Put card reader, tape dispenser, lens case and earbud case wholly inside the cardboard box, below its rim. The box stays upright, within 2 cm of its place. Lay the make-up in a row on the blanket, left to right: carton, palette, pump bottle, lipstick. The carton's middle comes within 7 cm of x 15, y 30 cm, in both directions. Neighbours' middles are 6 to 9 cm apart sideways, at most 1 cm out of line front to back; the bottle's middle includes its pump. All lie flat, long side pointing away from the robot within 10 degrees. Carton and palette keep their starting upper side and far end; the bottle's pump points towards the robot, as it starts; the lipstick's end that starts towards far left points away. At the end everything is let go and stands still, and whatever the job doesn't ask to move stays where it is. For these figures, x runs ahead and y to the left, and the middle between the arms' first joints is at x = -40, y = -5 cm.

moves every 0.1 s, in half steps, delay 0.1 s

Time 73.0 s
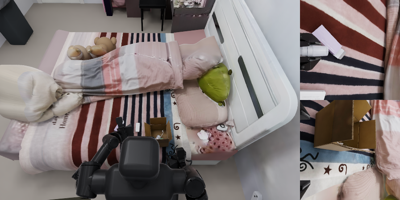C557 R545808351484555582598502518105e572747226 L445825399483577562596500526023e408773296

L518494540502520501490
L513514529502518501490
L519532528499522502490
L513528527499518502490
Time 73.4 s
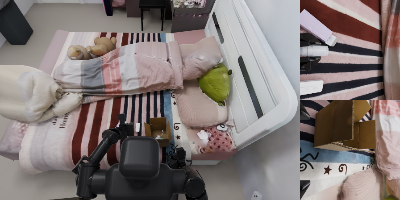C557 R545808351484555582598502518105e572747226 L450826407495576565600499510023e407770303

L505528513499510502490
L499532502499506502490
L500530500499504502490
L499520502
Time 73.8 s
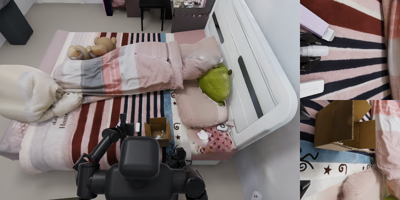C557 R545808351484555582598502518105e572747226 L452832409499577564600499502023e407769306

L499514502
L500514500500502500490
L500516500
L500514500
